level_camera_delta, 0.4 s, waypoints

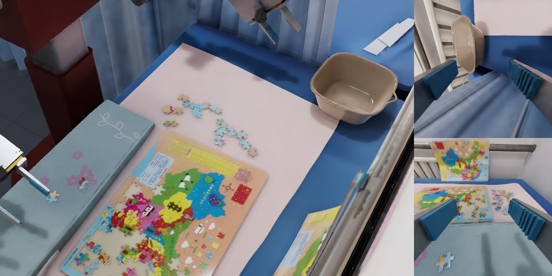R -362 900 561, 79 36 -49, -53 0 -85, 74. L 211 900 1107, 63 67 -40, -57 75 35, 74. Camera 1051, 0 77 63, 100 0 0

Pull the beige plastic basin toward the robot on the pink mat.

L588539437525501533500
